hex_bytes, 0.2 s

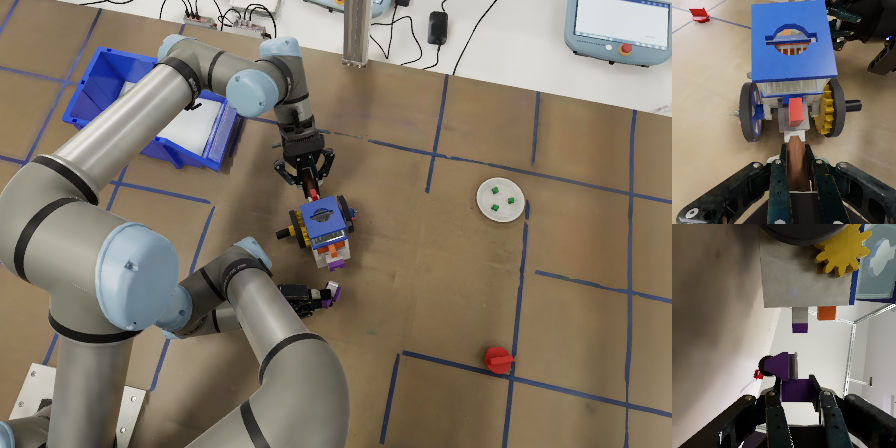R -19 883 128, 99 0 14, -4 -96 26, 34. L -54 911 371, 16 77 -62, -97 1 -25, 23. Camera 972, 0 95 31, 100 0 0

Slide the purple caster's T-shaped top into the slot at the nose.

7EA7FF7FE800800800E6D7FD801803800800800FF2
